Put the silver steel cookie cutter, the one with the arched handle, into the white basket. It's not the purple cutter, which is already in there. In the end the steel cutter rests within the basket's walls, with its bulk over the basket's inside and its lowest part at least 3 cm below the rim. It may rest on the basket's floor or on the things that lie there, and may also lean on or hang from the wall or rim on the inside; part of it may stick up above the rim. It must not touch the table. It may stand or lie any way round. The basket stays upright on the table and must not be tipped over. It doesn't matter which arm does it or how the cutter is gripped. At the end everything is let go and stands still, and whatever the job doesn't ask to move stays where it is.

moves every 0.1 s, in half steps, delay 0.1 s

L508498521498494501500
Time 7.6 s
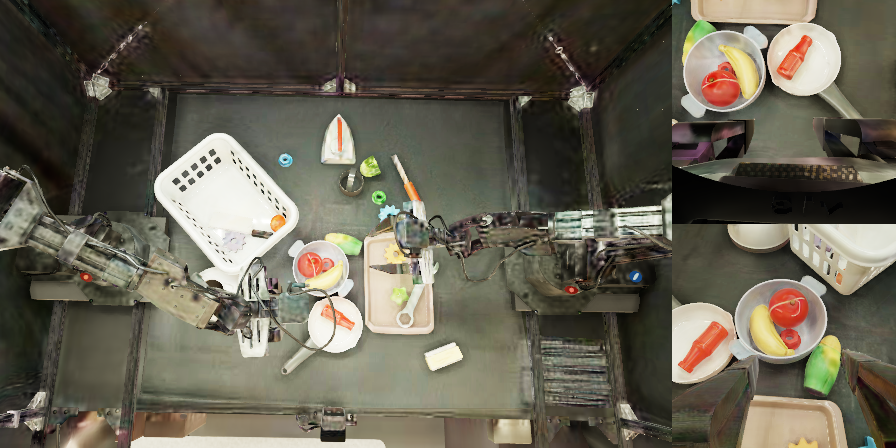C575 R518716290416553495491495599053 L477721262542591504497496600052

L517496541498488501500
L533492584495466504500
L546488617492450506500
L557484635487434506500
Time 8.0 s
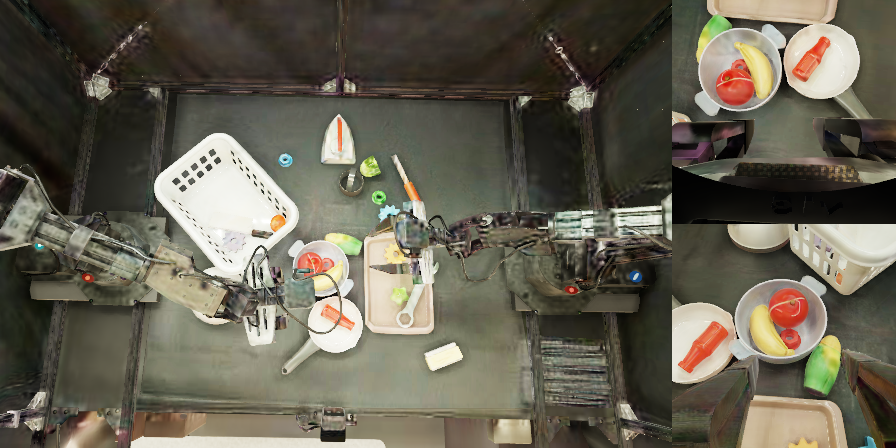C575 R518716290416553495491495599053 L479722267539592507492496600052

L558484636487426506500
L555488635486420509500
L555490635486418509500
L556498637486418509500
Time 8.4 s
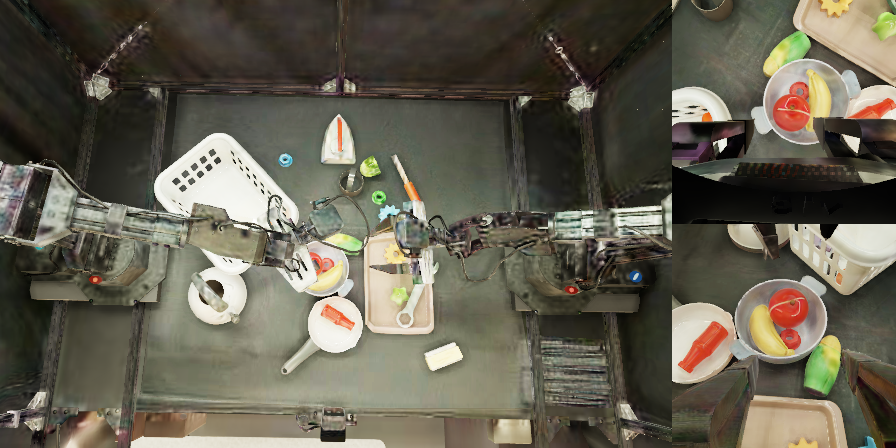C575 R518716290416553495491495599053 L488722292526595516447500585052

L558502636488420508500
L557508630489428505500
L555514622491434504500
L549512603492450502500
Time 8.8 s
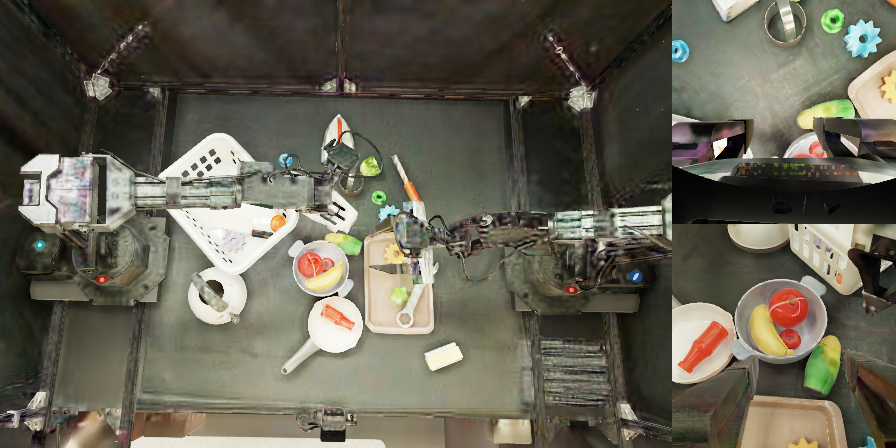C575 R518716290416553495491495599053 L498725313511598518415500553052

L544512588494462501500
L534506563497474499500
L527500549498482496500
L520490528500488496500
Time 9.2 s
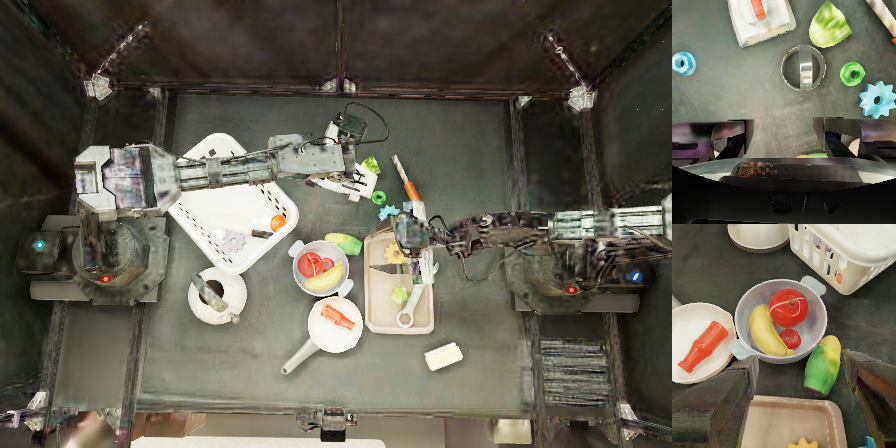C575 R518716290416553495491495599053 L504731326504599517406498535052

L511484519500492496500
L509480514502494495500
L507478514501496493500
L507480514501496493500
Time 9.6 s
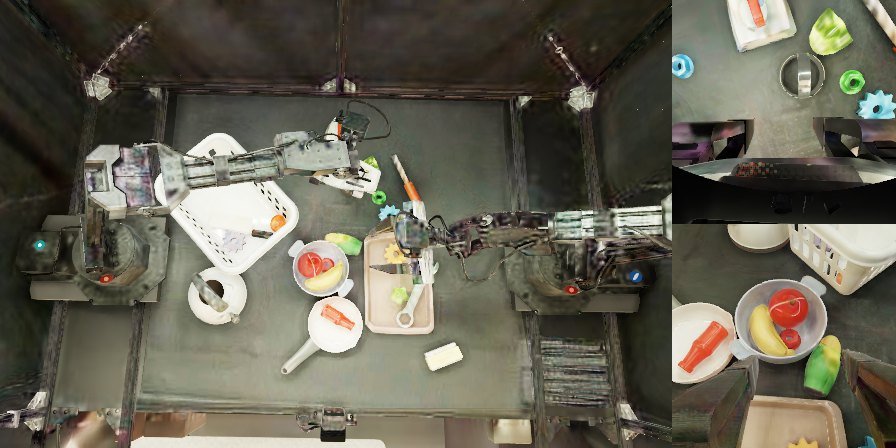C575 R518716290416553495491495599053 L505731327503599516405498532052

L507480514501496493500
L506480513502496495500
L505482506
L503486501
L501490502
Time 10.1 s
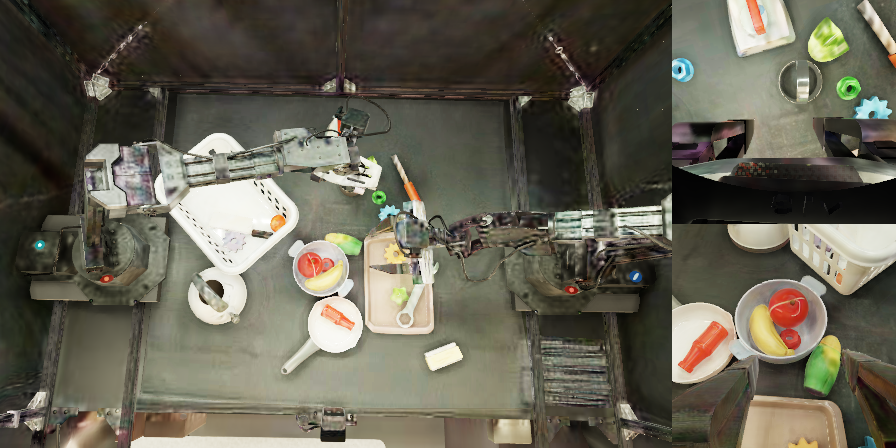C575 R518716290416553495491495599053 L506730329505598517405499531052

L501492502
L498496501
hold
hold
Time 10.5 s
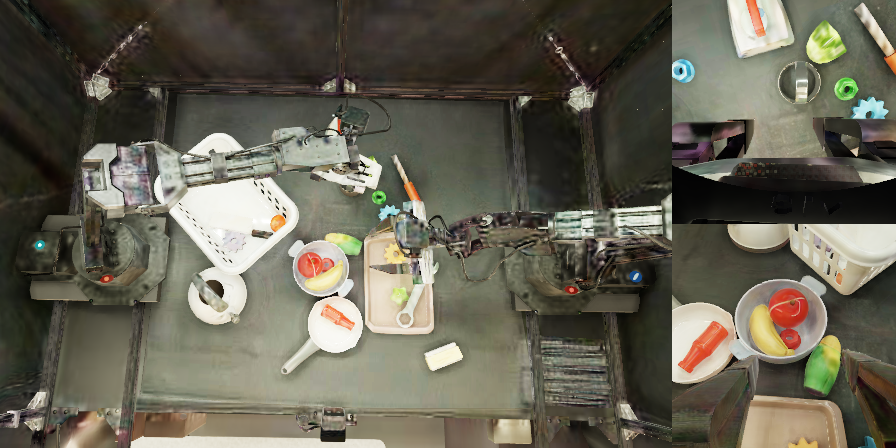C575 R518716290416553495491495599053 L506729329506598517405500531052

hold
hold
L513510514
L527520529
L533544537
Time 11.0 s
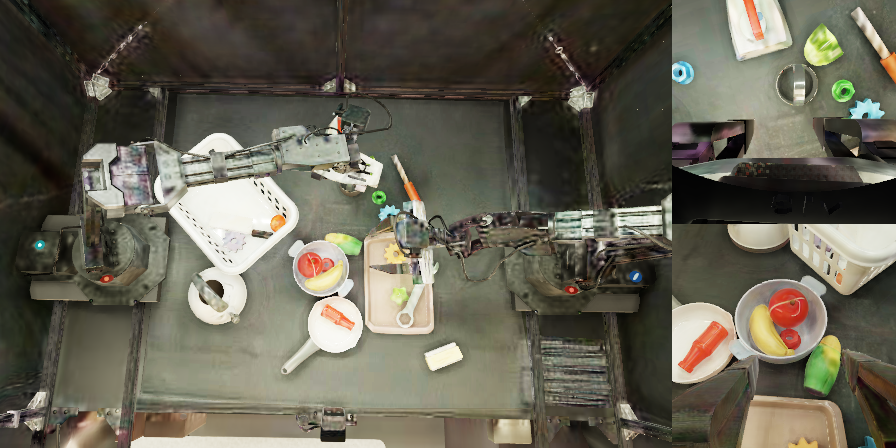C575 R518716290416553495491495599053 L507728330507598518405501530052

L532562540
L524568527
L517564516
L510554506
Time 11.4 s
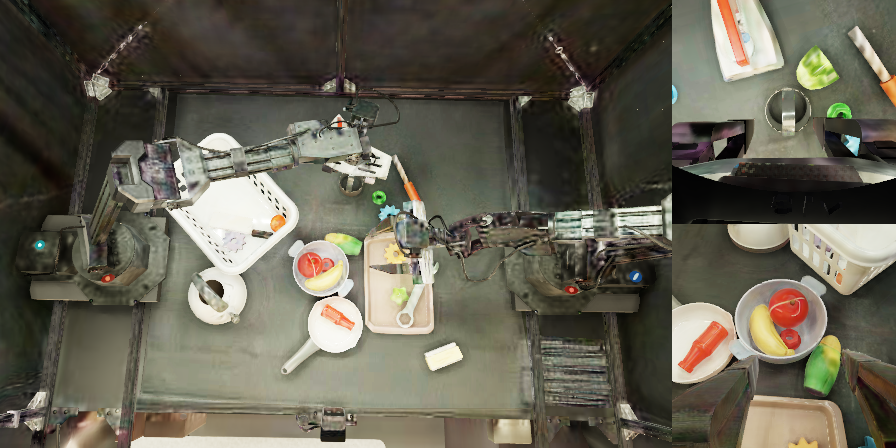C575 R518716290416553495491495599053 L512736336506598518404500530052

L505544502
L501532502
L498524501
L496522500
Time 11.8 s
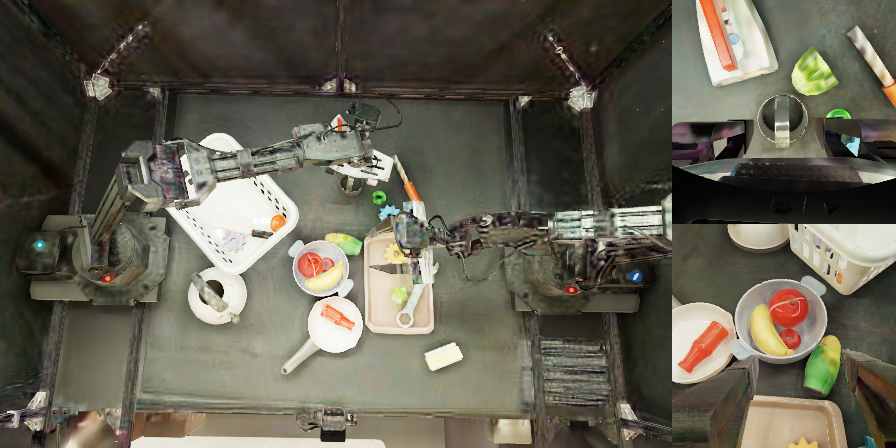C575 R518716290416553495491495599053 L513740336507598518405501530052

L495522498
L496520500497500504460
L496520500497500504460
L495516498499502503462
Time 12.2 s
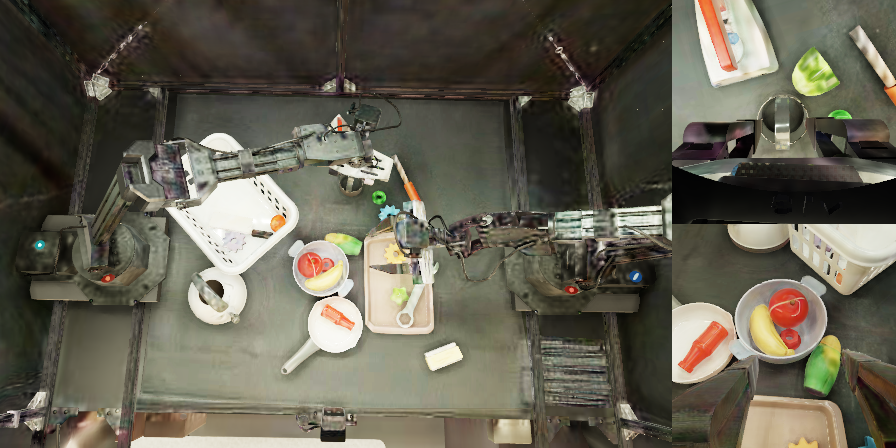C575 R518716290416553495491495599053 L513741337506598518405501530029

L496508497499502503481
L496506497498500501492
L496506497499500503492
L496506497499500503492
L498506496
L498506496
L498506496
L498504496
L497504499
L498506496
L499504498
L499504498
L499504498
L499504498
L498504496
L499504498
L498504496
L499504498
L499504498
L499504498
L500486500
L498466501
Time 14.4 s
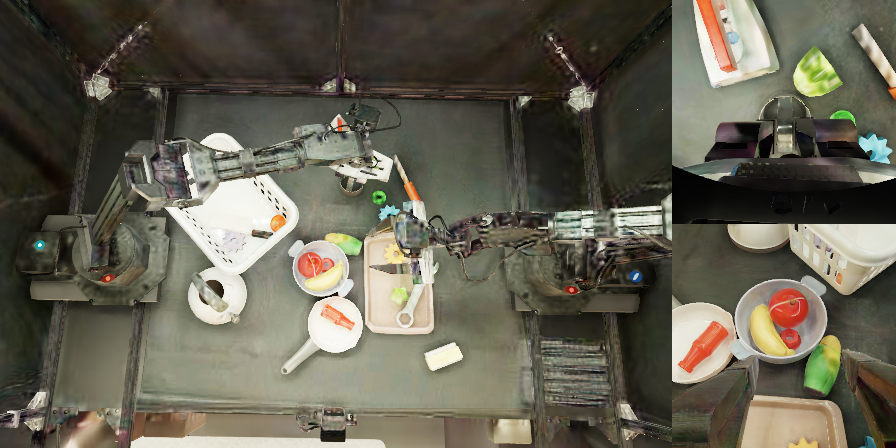C575 R518716290416553495491495599053 L513742337506598517405500530009

L491428500
L487392501
L468358502504500489492
L446344503505500487492
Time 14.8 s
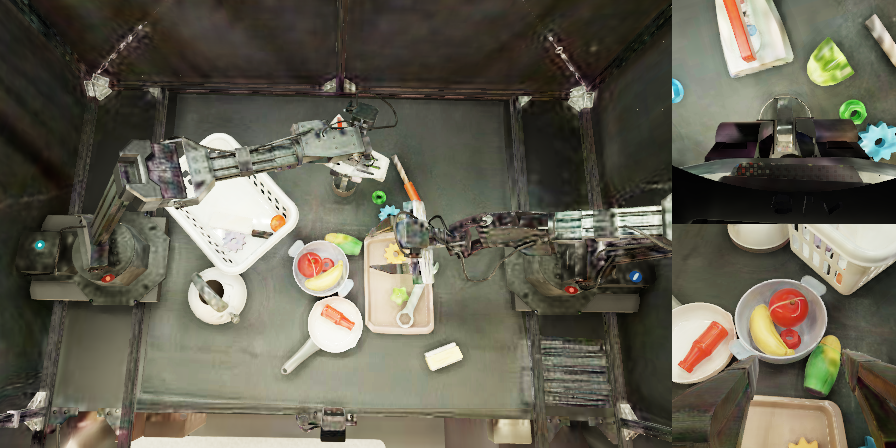C575 R518716290416553495491495599053 L509735335501599515405496531009

L412364502504498489492
L390388501503498492492
L374416500502498495492
L368432496502498495492
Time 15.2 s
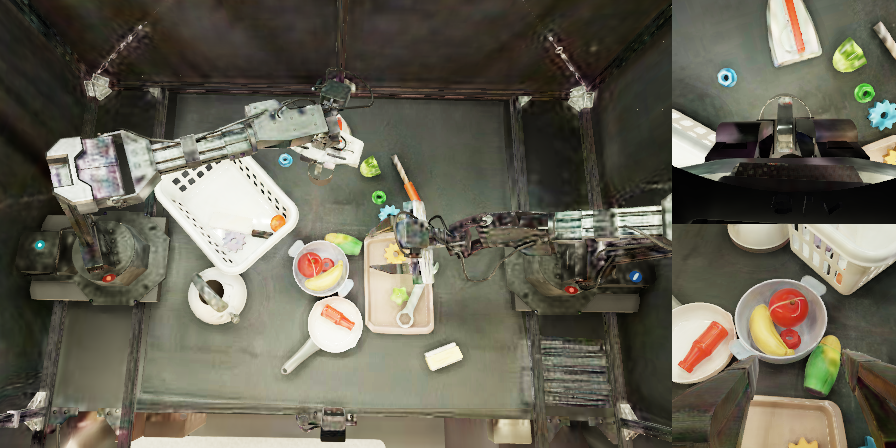C575 R518716290416553495491495599053 L493716335503599516405498531009

L363452496502498495492
L361466495504500494492
L365480495502500495492
L371488494
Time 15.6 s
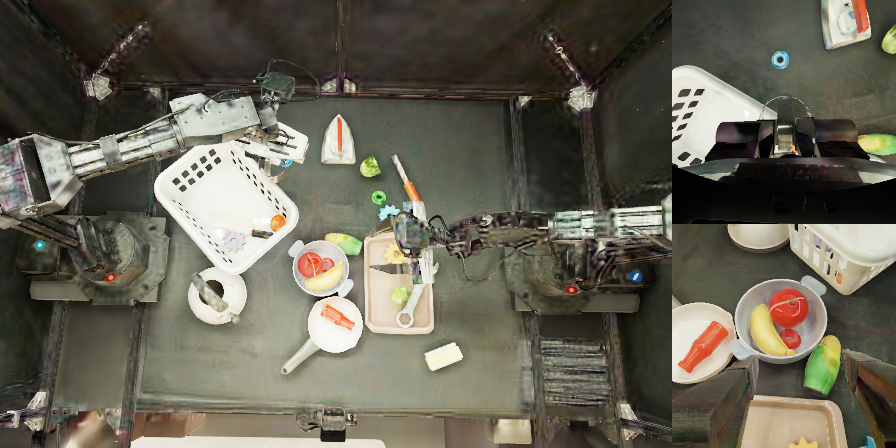C575 R518716290416553495491495599053 L469709333504599516405498531009

L392494496
L408500497
L436502499
L453502500
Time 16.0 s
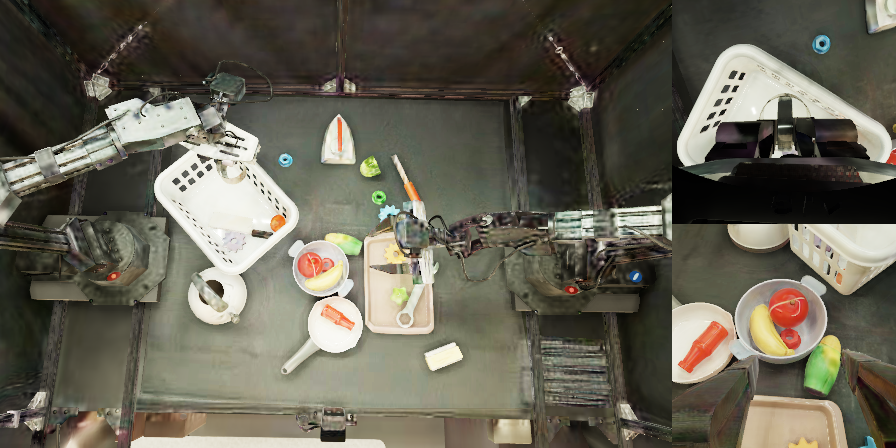C575 R518716290416553495491495599053 L451708332504599516405499531009

L477500502
L491498504
L500498504
L502498504
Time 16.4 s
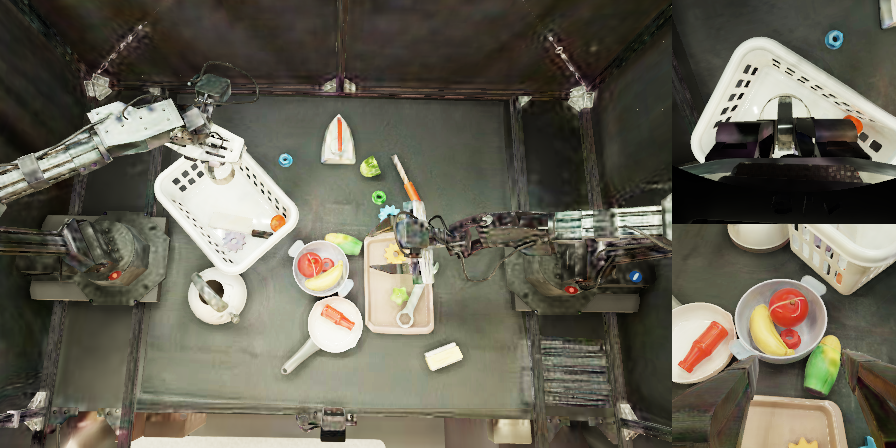C575 R518716290416553495491495599053 L445709332504599516405499531009

L502498504
L502498504
L502498504
hold
hold
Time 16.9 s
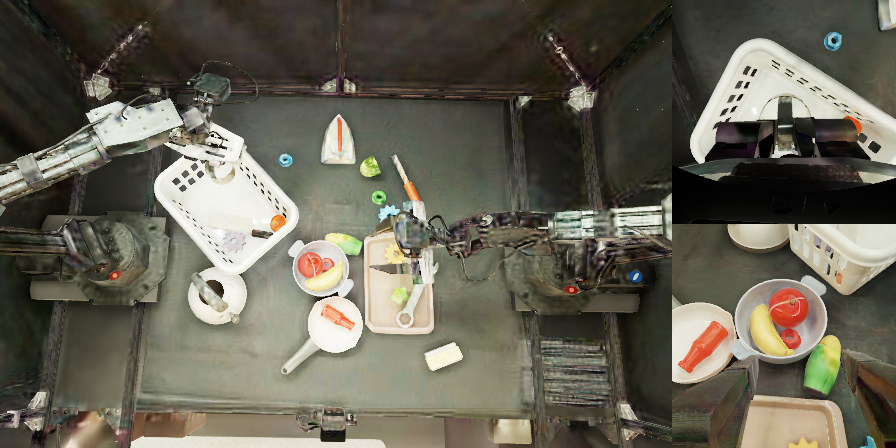C575 R518716290416553495491495599053 L445709332505598517405500531009

hold
L488518499
L477536498
L475574499
L480602500
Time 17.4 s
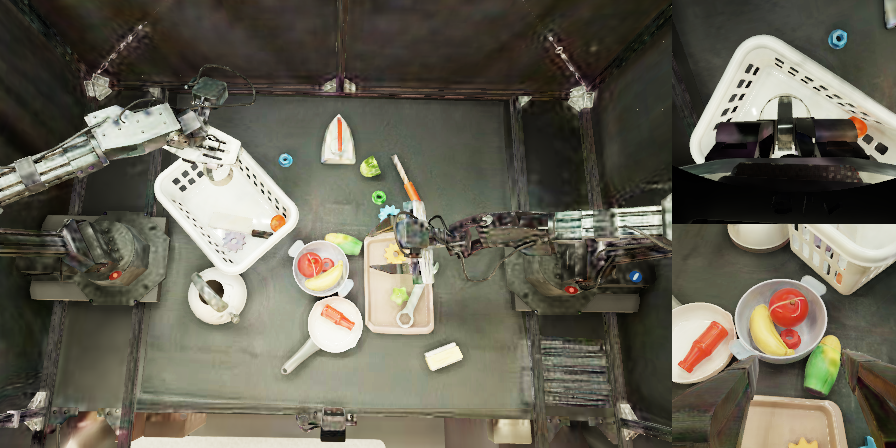C575 R518716290416553495491495599053 L443713332506598517405500530009

L488612499
L493612499
L495596498
L497582499
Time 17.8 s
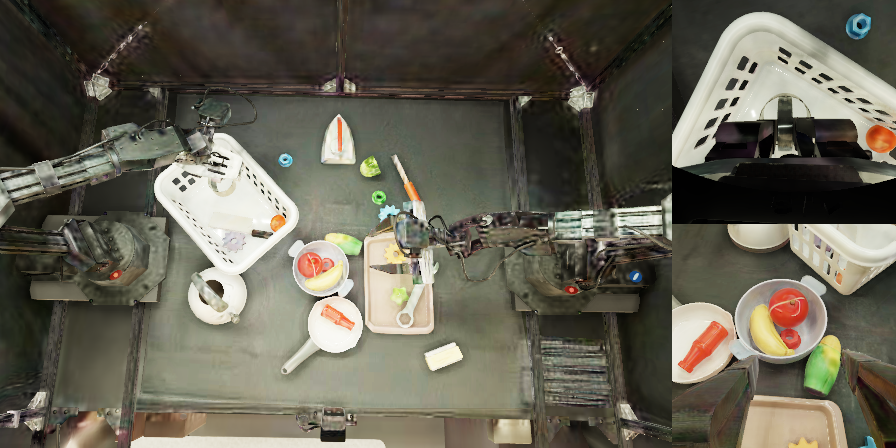C575 R518716290416553495491495599053 L441731332506598517405501531009

L497560499
L497546499
L496528497
L496516497
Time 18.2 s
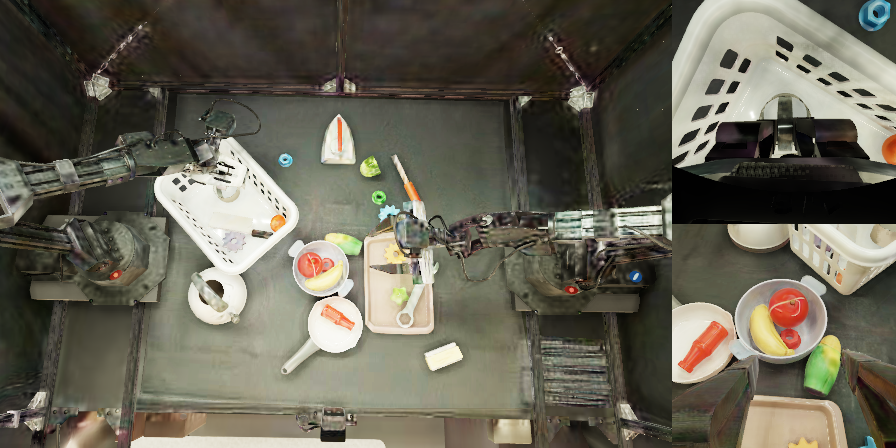C575 R518716290416553495491495599053 L442740332506598517405501531009

L497508499
L496508497
L496508497
L496508497
L496506497
L496506497
L496506497
L496506497
L496506497
L496506497
L496506497
L496504497499500503521
L496506497499500503521
L496504497500500500515
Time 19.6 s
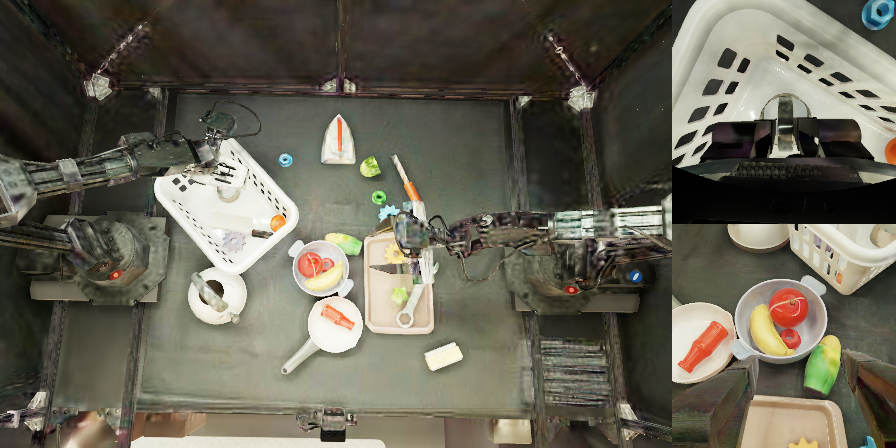C575 R518716290416553495491495599053 L441741332506598517405500531020

hold
L502480499500500500524
L503464501500500500524
L505430502501500497514
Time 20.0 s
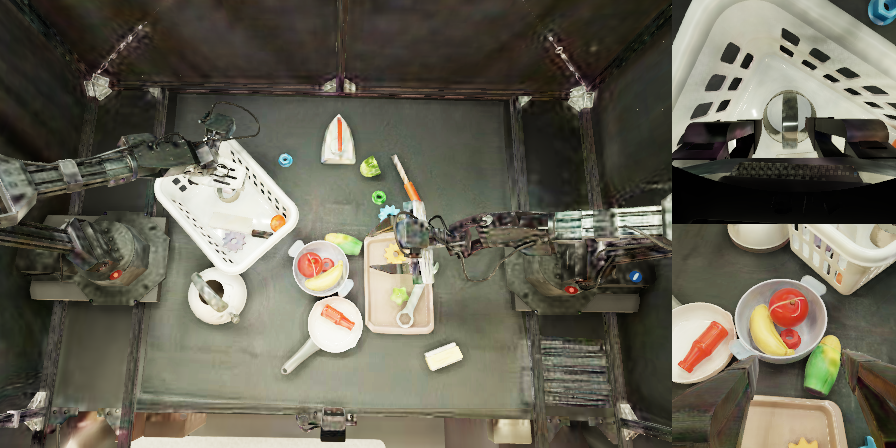C575 R518716290416553495491495599053 L440741332504599516405499531044

L511406504
L511402504
L509408505
L511428504
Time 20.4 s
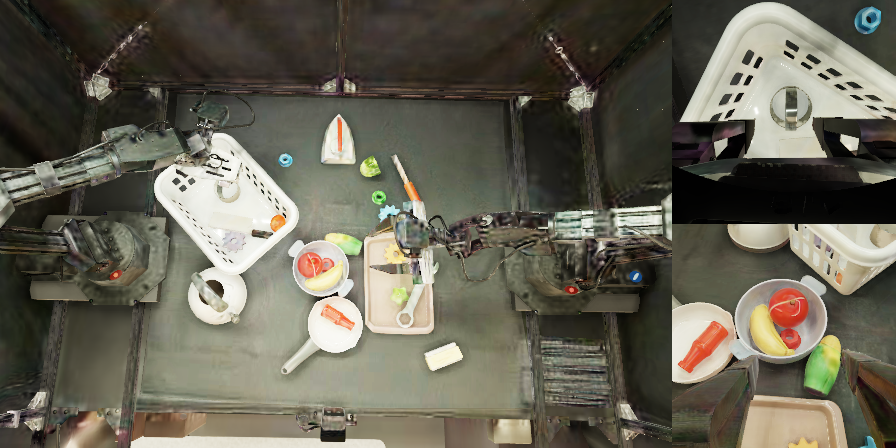C575 R518716290416553495491495599053 L440730331504599516405499530052

L509444505
L509466505
L511478504
L509486505
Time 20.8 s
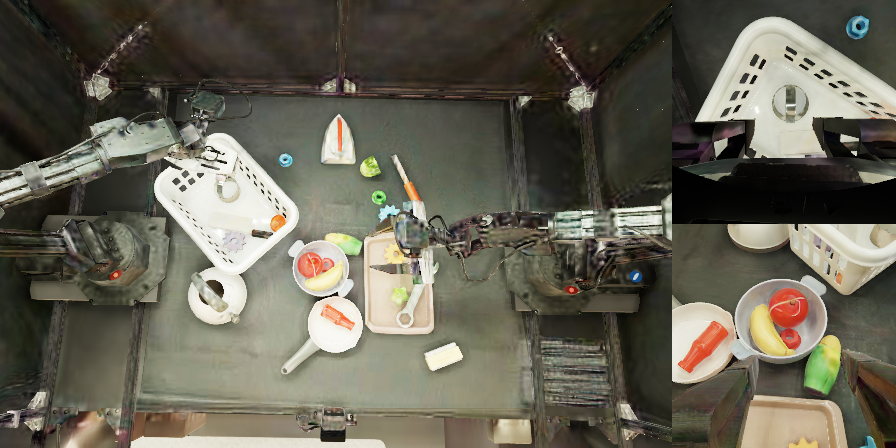C575 R518716290416553495491495599053 L440721331504599516405499530052

L511486504
L511486504
L510486506
L508490503
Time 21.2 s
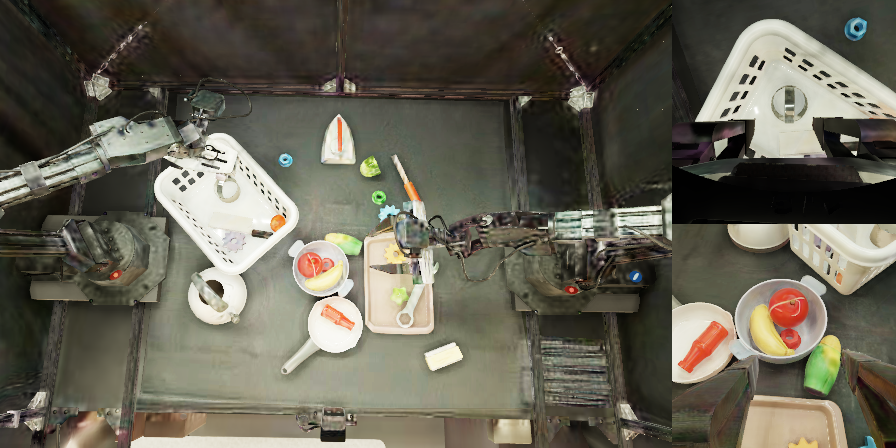C575 R518716290416553495491495599053 L440720332505599516405500530052

L505494502
hold
hold
hold
